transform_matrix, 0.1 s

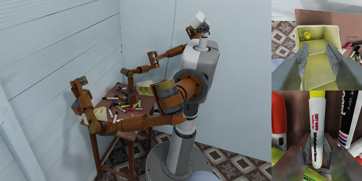R 406 -100 12, 0 0 -100, 59 -81 0, 15. L 612 189 108, 0 -30 -96, 0 -96 30, 24. Camera -75 994 971, 31 -77 -56, -93 -37 0
right matrix: 0.810 0.587 0.000 0.406 0.587 -0.810 0.001 -0.100 0.000 -0.001 -1.000 0.012; gripper: 0.015
left matrix: 1.000 0.004 -0.003 0.612 0.003 -0.955 -0.295 0.189 -0.004 0.295 -0.955 0.108; gripper: 0.024

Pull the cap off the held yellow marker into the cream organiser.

right matrix: 0.809 0.587 -0.001 0.405 0.587 -0.809 0.002 -0.100 0.001 -0.002 -1.000 0.017; gripper: 0.000
left matrix: 1.000 0.004 -0.002 0.613 0.003 -0.955 -0.295 0.189 -0.003 0.295 -0.955 0.108; gripper: 0.022
